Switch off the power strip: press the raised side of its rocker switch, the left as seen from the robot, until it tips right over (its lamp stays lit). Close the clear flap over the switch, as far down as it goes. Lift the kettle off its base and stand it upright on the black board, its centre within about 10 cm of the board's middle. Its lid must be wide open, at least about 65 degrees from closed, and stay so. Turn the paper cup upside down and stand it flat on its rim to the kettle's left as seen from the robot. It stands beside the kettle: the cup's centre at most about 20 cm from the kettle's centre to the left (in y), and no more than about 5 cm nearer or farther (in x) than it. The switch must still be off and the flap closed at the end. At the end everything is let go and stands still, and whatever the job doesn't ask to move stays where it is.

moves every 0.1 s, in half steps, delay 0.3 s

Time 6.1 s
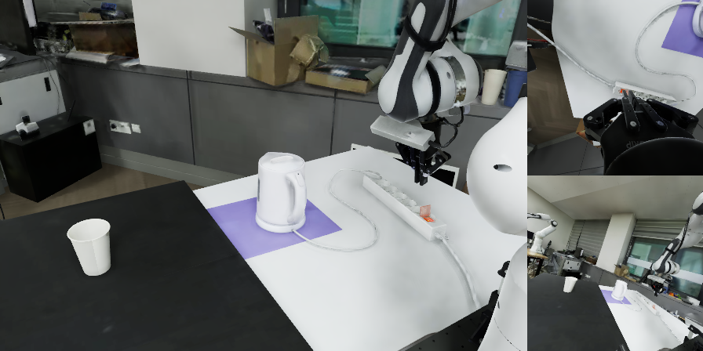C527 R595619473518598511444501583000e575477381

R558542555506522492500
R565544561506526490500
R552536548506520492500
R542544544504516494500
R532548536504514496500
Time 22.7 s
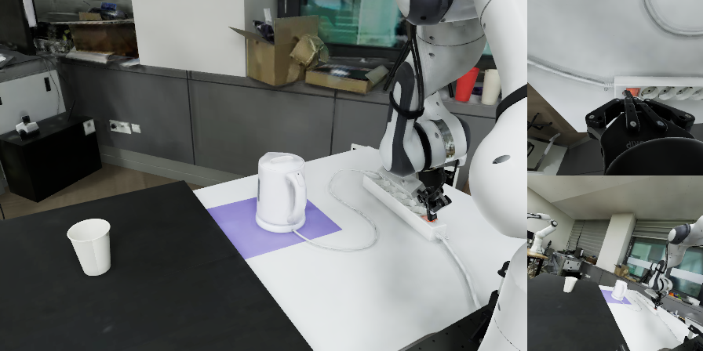C527 R610651483528596508467502594000e571503404

R415386476495500518521
R390386465495500524540
R378394456493502526532
R374400452493502526540
R376406454493502526535
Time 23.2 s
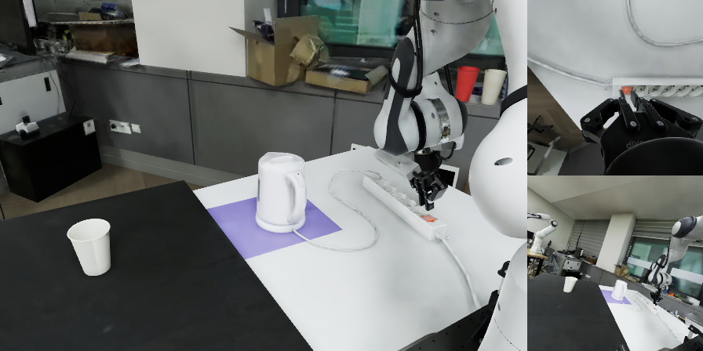C527 R600637482521598505467502595029e571494398

R380408456495502526540
R384410459495502526532
R395430465495502524523
R405448472497502520514
R413466476497502518505
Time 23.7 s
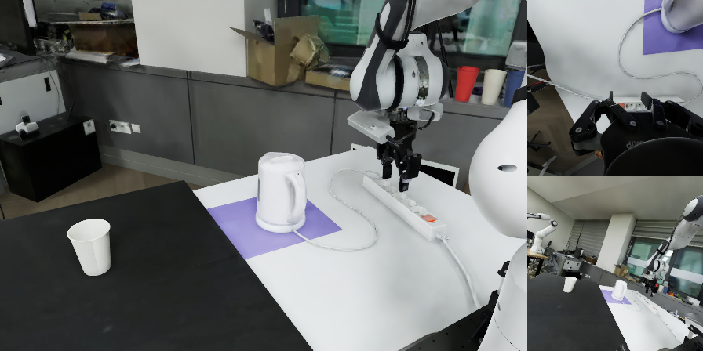C527 R575620475504600500468502595074e571481385

R417484480497502516500
R415496482497504516500
R415502486497504516500
R438502491498504510500
R438502493498504510500
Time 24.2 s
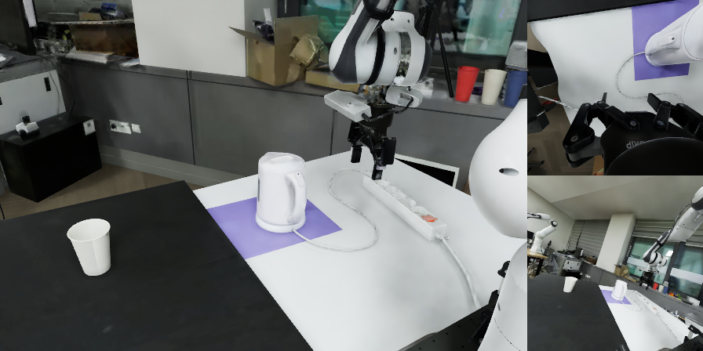C527 R555613469491600496468501595088e570475379

R432502495497504512500
R418502494497504514500
R436502499498504510500
R434504499498504510500
R428506501497504512500
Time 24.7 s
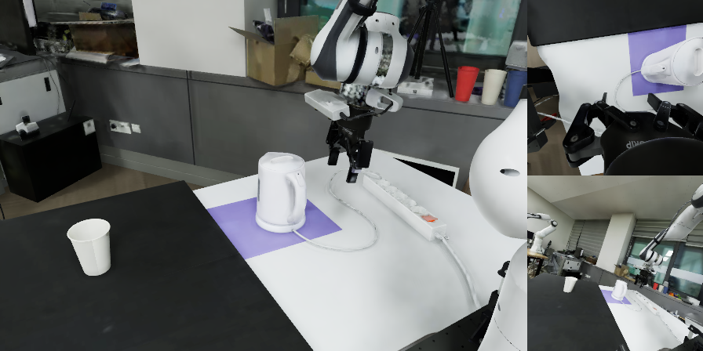C527 R540613465482598494469500595088e568475378

R418506500497506514500
R436508505498504510500
R432510507498504510500
R426512509497504512500
R414514508497506514500
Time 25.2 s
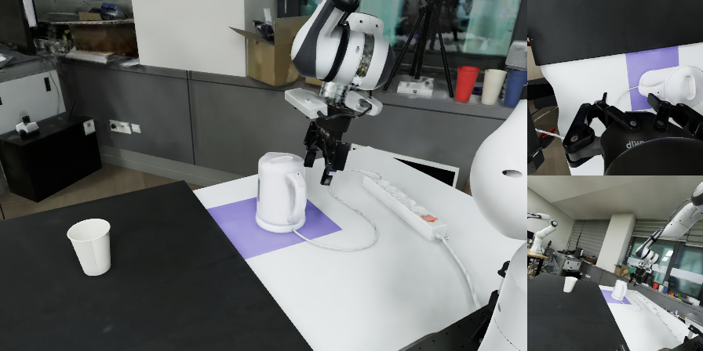C527 R526612461475596492469500595088e566475378

R431514513498506510500
R427516515497506512500
R423518516497506512500
R411520516497506514500
R429520521500506510500
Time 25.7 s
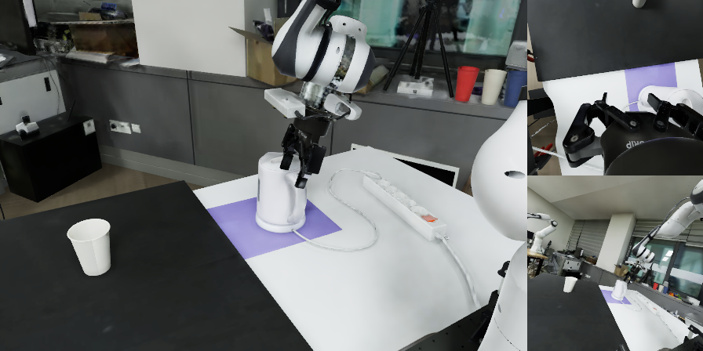C527 R512612458468594489469501595088e563476378

R427526523499506512500
R423532526499506512500
R413536526499508514500
R431536529502508510500
R427538531501508512500
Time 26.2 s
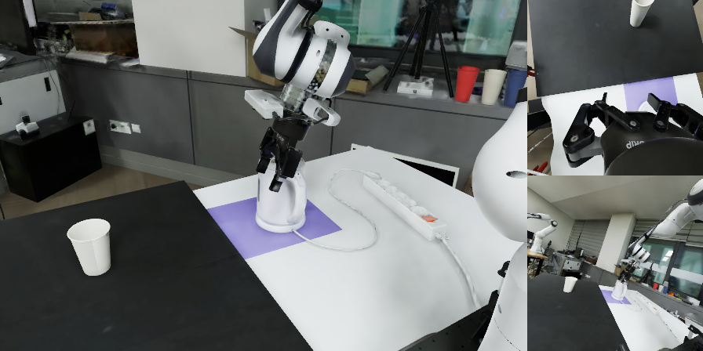C527 R498612455461591486469501595088e561479381

R421540530501508512500
R410542532499508514500
R428540533502508510500
R424542533501508512500
R420544532501508512500
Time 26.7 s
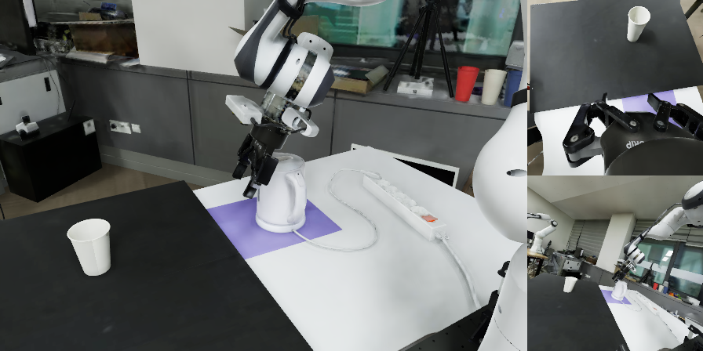C527 R483615453453587484470502595088e558483385

R411544530499508514500
R428542533502508510500
R424544533501510512500
R418546532499510512500
R409546530499510514500
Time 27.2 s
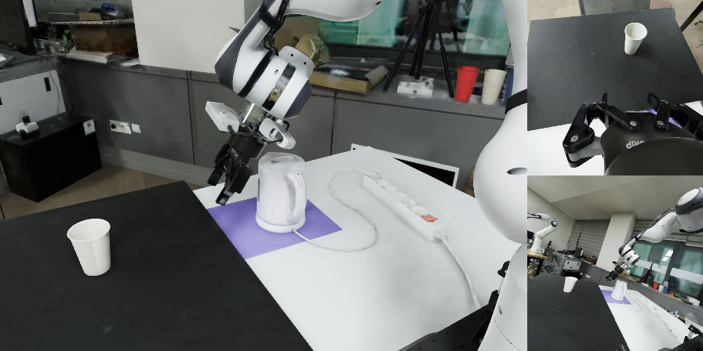C527 R469619452446582482469501595088e554489390

R429544531500510510500
R425546531500510510500
R421548530499510512500
R411548530499510514500
R429546531500510510500
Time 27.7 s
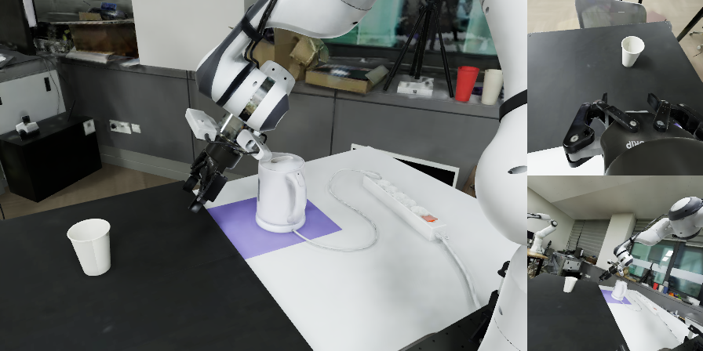C527 R455622451440578480470501595088e550497395

R427552531500512510500
R423556530499512512500
R413558530499512514500
R434554531500512510500
R439568529500512508500
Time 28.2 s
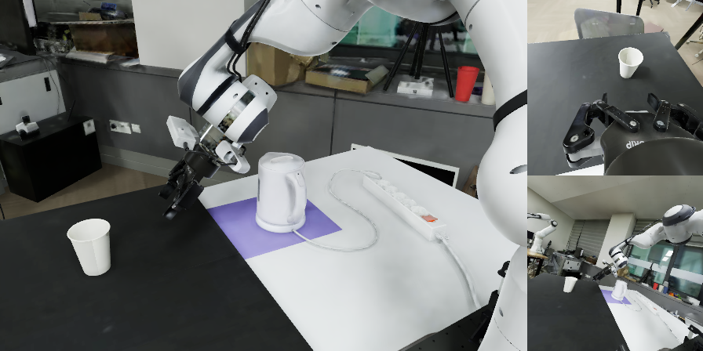C527 R441625450434572478470501595088e546506398

R443576527500512508500
R443582525500512508500
R459572526500512506500
R465570526500512504500
R471564529502512502500
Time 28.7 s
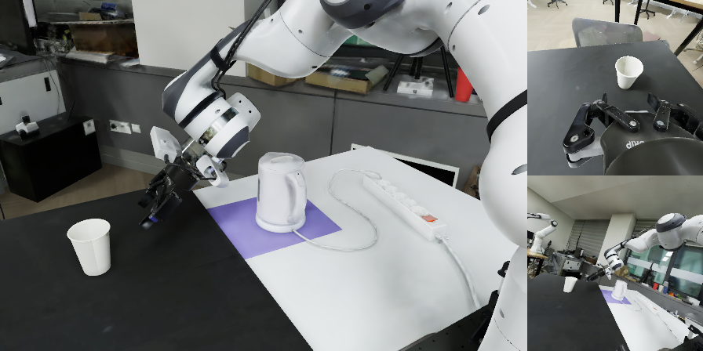C527 R428631449429567477470501596088e541516401

R473560529502512502500
R475558527502512500500
R479556525502510500500
R485552525502510498500
R491548526502510498500
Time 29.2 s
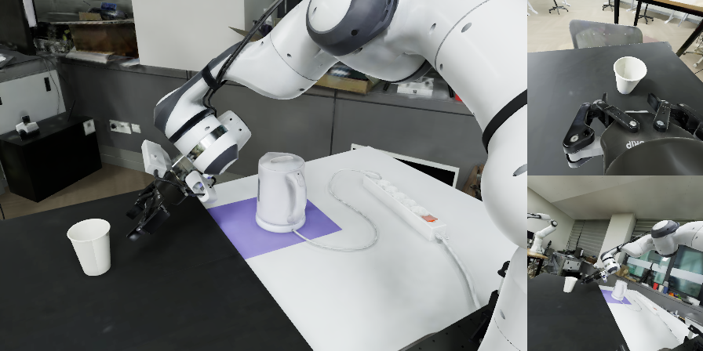C527 R422638448427564477471501596088e538524402

R493546524502510498500
R493544524502510496500
R491544522502510496500
R493544522500510496500
R499542522500510496500
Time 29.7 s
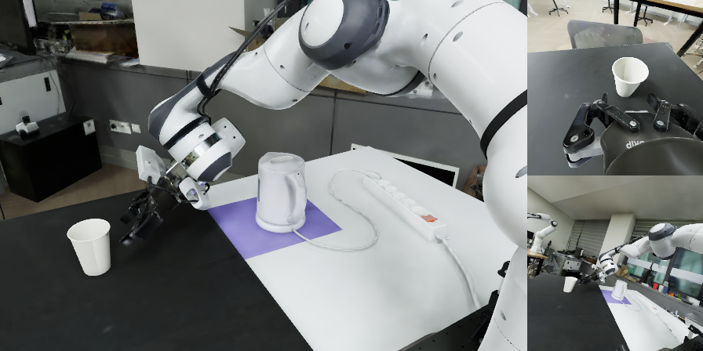C527 R418640448426563477471500596088e536528402

R505540524500512496500
R509538524500512494500
R509538524500512494500
R509536524500510494500
R507534518500510496500
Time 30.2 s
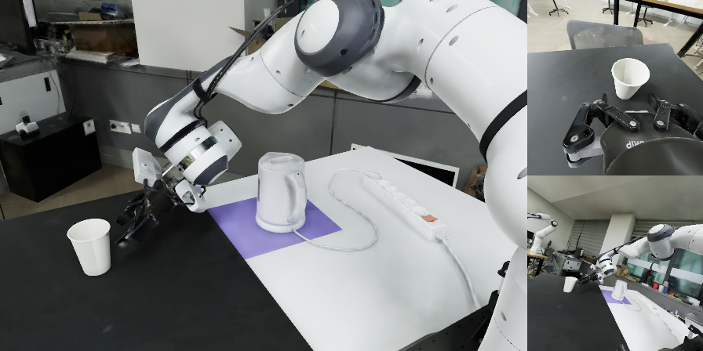C527 R417641447425562477471500596088e535531401

R505526512500506496500
R504514508
R500502504
R500496502
R500494500
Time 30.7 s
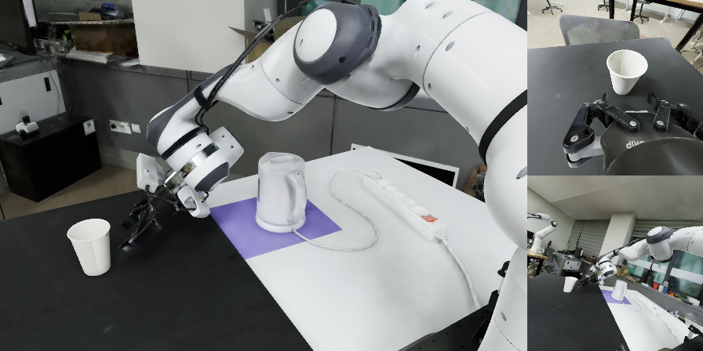C527 R418646450425564481475500597088e534533402

R504498498
R506498496
R506498496
R504498496
R504498496
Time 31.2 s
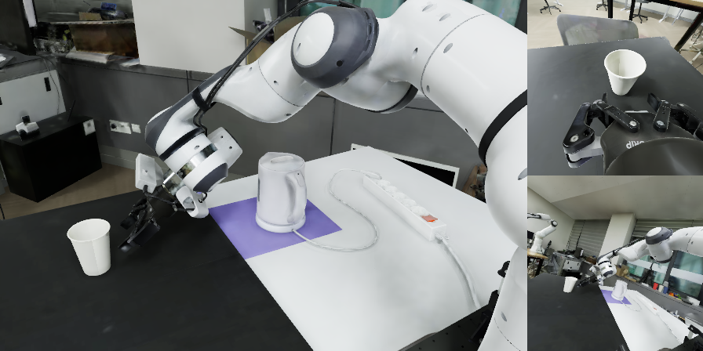C527 R417646451426564481476500597088e534534401

R504498496
R504498496
R504498496
R504498494
R504498494
R504498494
R504498496
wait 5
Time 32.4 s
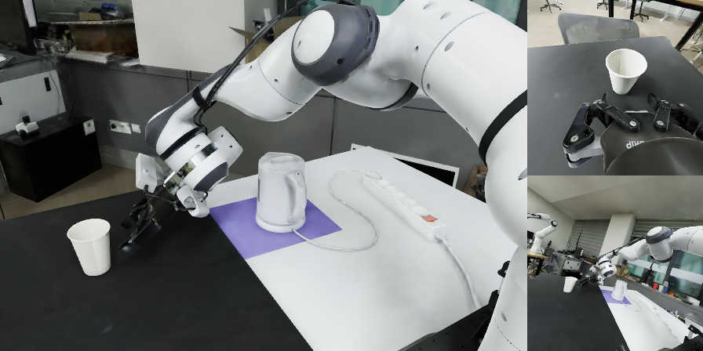C527 R418645450426565481475500597088e533533401

R490498496
R482494489
R469494485
R457494480
R447494482
R443496487
R450500498
R454506506
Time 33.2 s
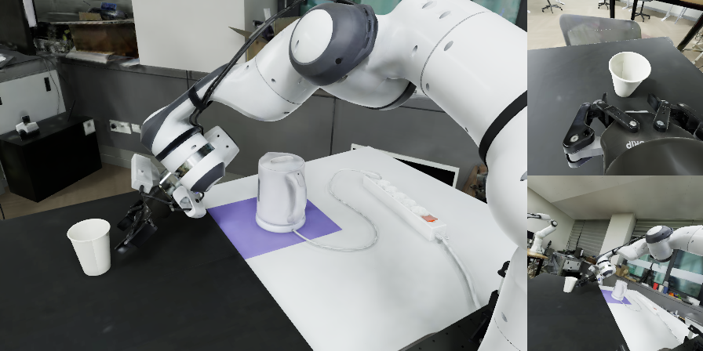C527 R414645447427565479474501597088e532533400

R459510510
R463514510
R463516510
R465518510
R466516508
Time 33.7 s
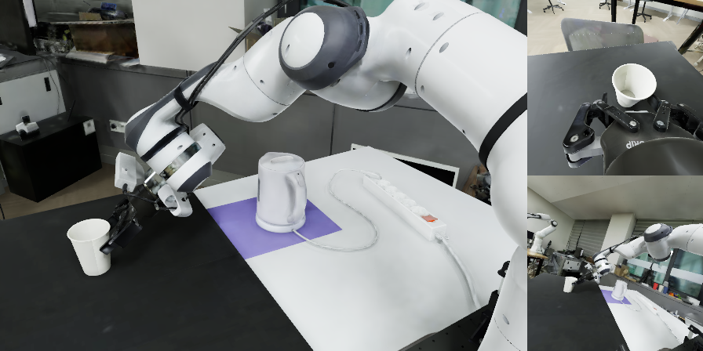C527 R408642444427565479474501596088e528533398

R466516508
R470516509
R475516511
R479516511
R483514511
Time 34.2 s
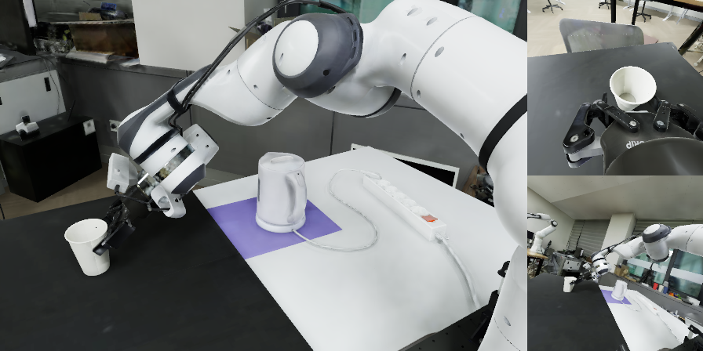C527 R405643444427565480474501597088e527535396

R485514511
R485512511
R487506511
R490498510
R494494508
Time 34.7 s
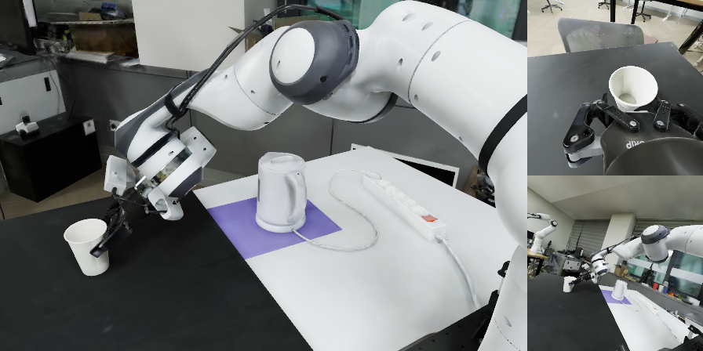C527 R404645444427565480474501597088e525538396

R498492504
R502494500
R504498498
R504498496
R504500496
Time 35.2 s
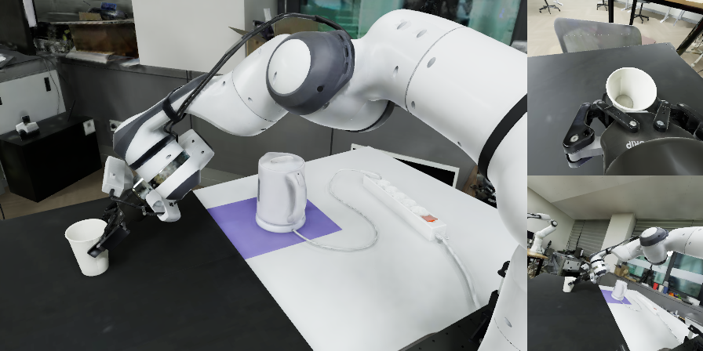C527 R402645446426564481475500597088e525540395

R504500496
R504500496
R504498496
R504498496
R504498496
R504498496
R504498496
R504498498
R504496498
R502496500
R502496500
R502496500
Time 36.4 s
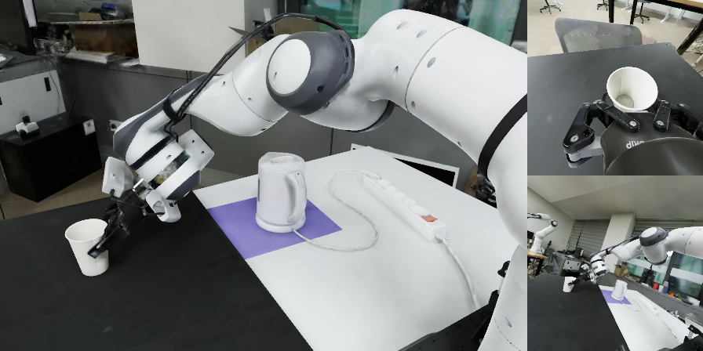C527 R402645445426564481475500597088e525540395

hold
hold
hold
hold
hold
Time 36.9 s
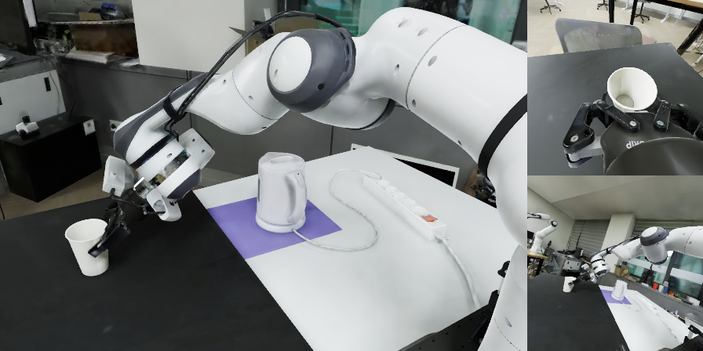C527 R403645445426565481475500597088e525540395

R498500500500502500460
R498500502500502500460
R498500502500502500460
R498500502500502500460
R498502502500502500460
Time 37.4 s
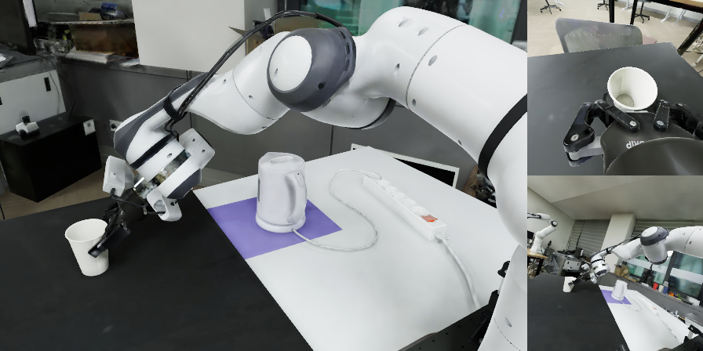C527 R403645445426565481475500597077e525539395

R498500502500500500460
R498500502
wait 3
R504480492506494494490
R509458484515490487490
R526452463523482477490
R539450444527478471490
R555466426530478467490
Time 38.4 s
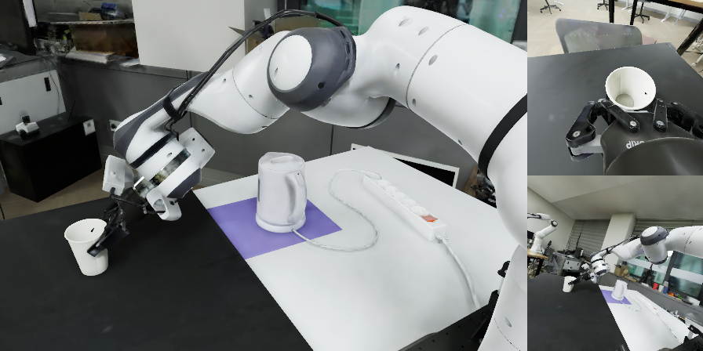C527 R403643445427565481474499596076e524536394

R570484417530478467490
R572496423525482471490
R576502423525480471490
R576502421527480471490
R565498429525482475490
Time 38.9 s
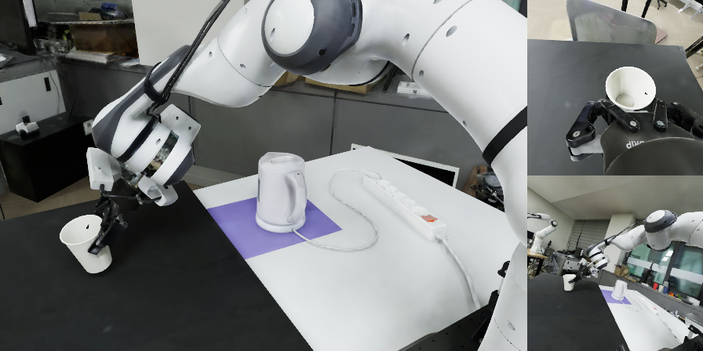C527 R408637434440578483460490591076e522521389

R564494425527480473490
R562492421529478473490
R555490428527480477490
R556490422527480477490
R558490421527478475490
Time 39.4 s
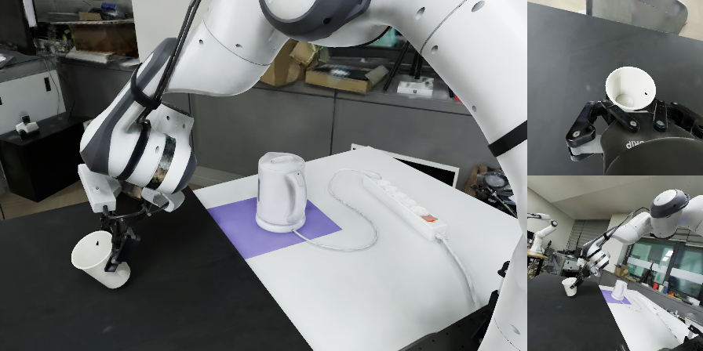C527 R420639422456589489448485584076e520508379

R551490428525480479490
R547492430527478477490
R543494432531474473490
R533500445533470470490
R520502453535468470490
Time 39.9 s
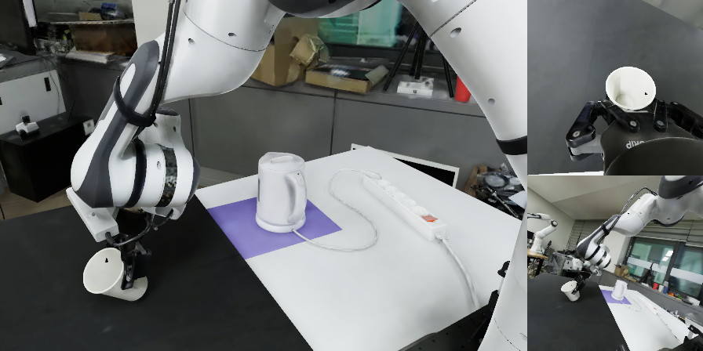C527 R430639410471596498437483576076e517500365

R510506460533468470490
R508512466534466468490
R505516472534466466490
R501522476534466466490
R497526478534466466490
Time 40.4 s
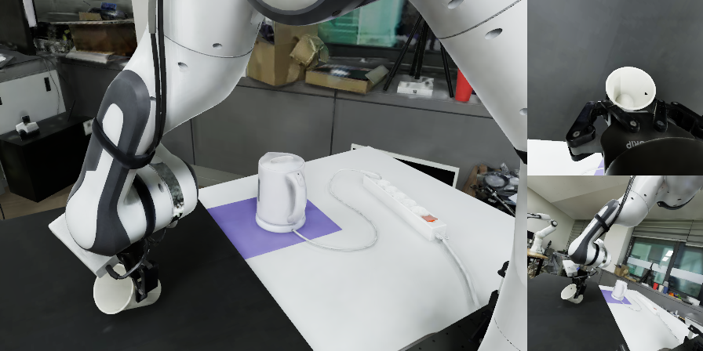C527 R437639403489598515423482561076e512497347

R493528478534464466490
R489530481534464466490
R483532483534464466490
R477536487529470471490
R472538491523474479490
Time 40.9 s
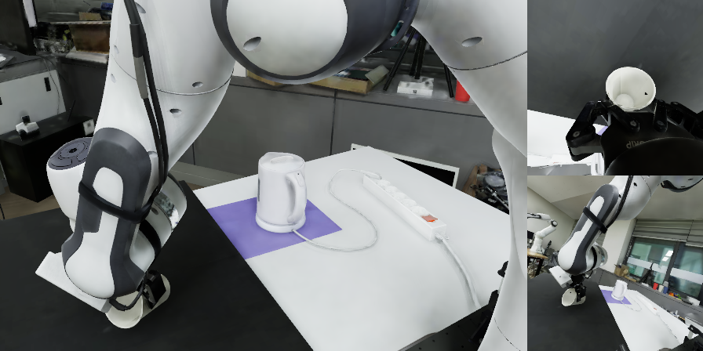C527 R442642400506594533411490544076e507502331

R470538495517478485490
R470536497515480487490
R470528497511484488490
R468526493508484490490
R466526488508484490490
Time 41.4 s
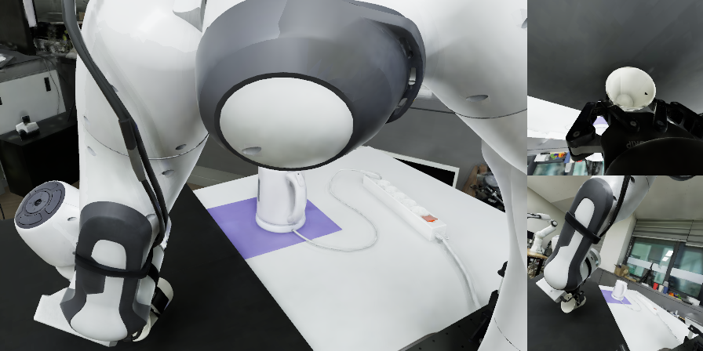C527 R444647399513588545406497534076e504509321

R469526487508486492490
R469522485506486492490
R471518485504488494490
R471514485504488494490
R471512485502488494490
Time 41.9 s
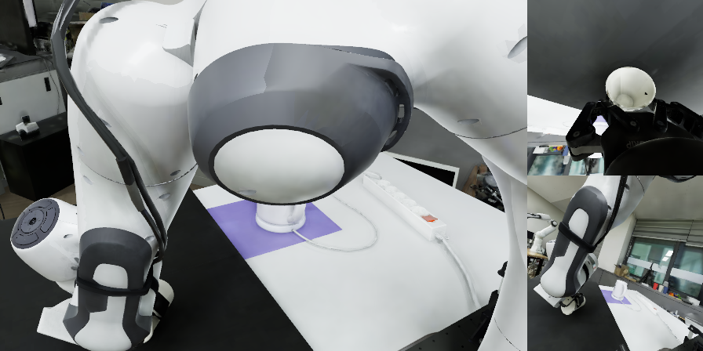C527 R443649400515586548405498532076e503513320

R471510485502488496490
R471510483502488496490
R477512485502490496490
R485512487500494496490
R492510494
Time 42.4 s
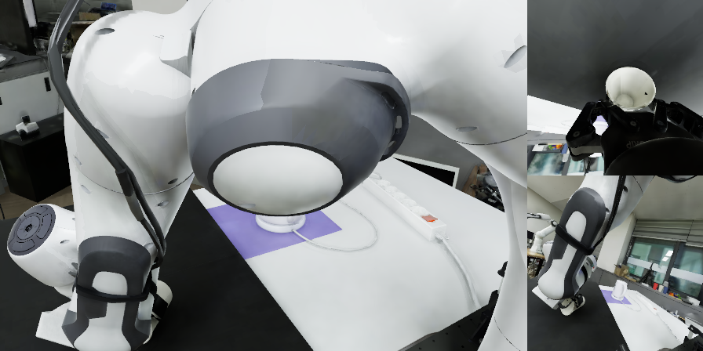C527 R442650400515586550405499530076e502515319

R496506498
hold
hold
hold
R502502500498500500514
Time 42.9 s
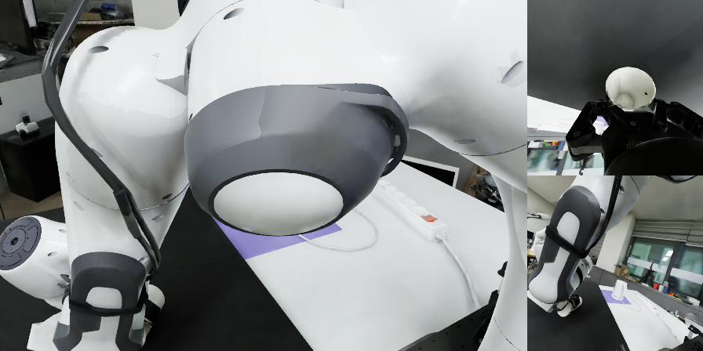C527 R440651398515585551404500527076e502517318

R502502500498500500512
R502502500498500500512
R500500500498498500506
hold
R498496498
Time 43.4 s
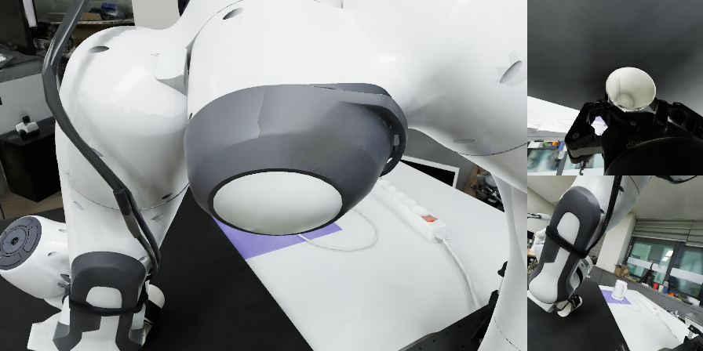C527 R440651398515585551404501528088e502517318

R498496498
R498496498
R500496498
hold
hold
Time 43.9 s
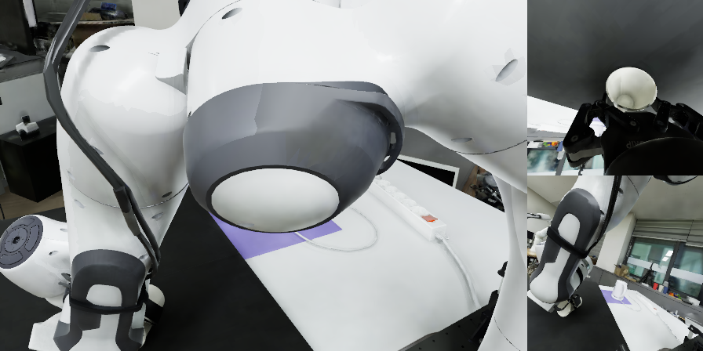C527 R440652398515585550404501527087e502515321

R500486498486500505500
R500476496469500511500
R504476498455502514500
R508476502447504516500
R512480503443504517500
R512488499443504517500
R514498495445504517500
R514506491445504515500
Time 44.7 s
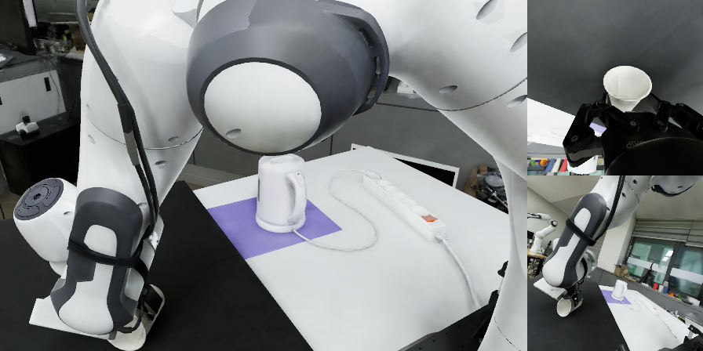C527 R438649400509595531403501526087e504509335

R517512489445502513500
R519516487445502511500
R517516487443504511500
R513516489443504511500
R509516488441504511500
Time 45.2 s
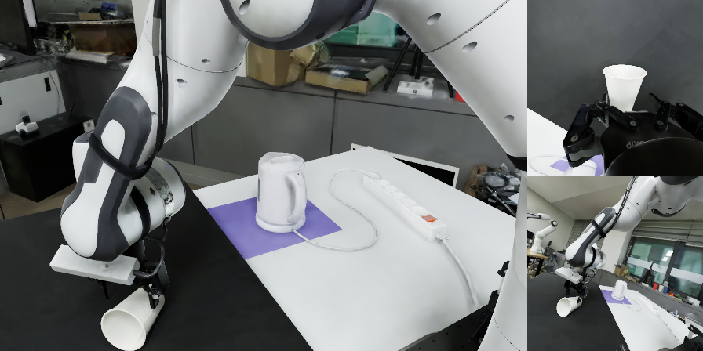C527 R439648402498600499403498525087e512502358

R507522488441504511500
R503530488441504511500
R501536488441504511500
R499538488439504511500
R495538488439504511500
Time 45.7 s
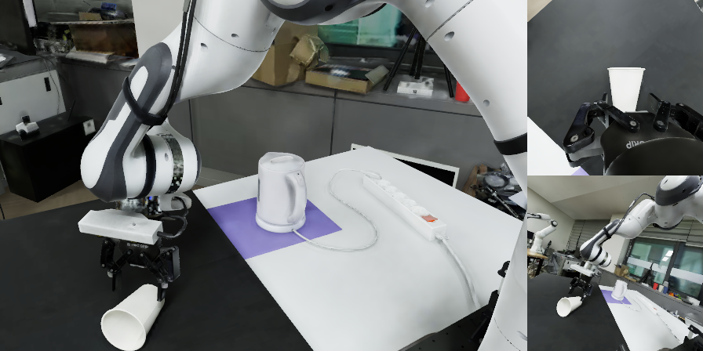C527 R441645403490594468403498525087e520505376

R493540486439504513500
R489542483437504513500
R487546477443506511500
R485548475451506510500
R485548471458506508500
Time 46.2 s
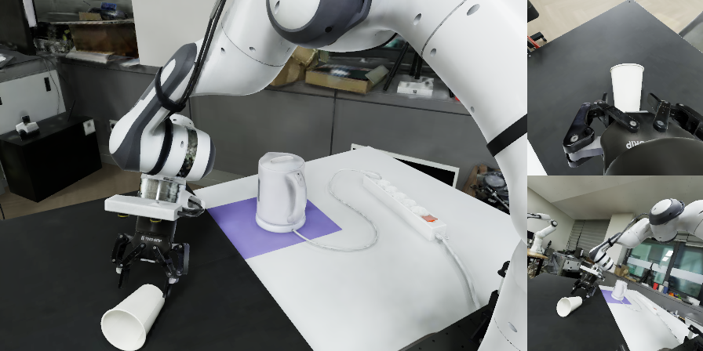C527 R442646404484578439403499524087e525516389

R485542469464504504500
R487538471468504503500
R489536471468504503500
R493532474474504501500
R495530476480504501500
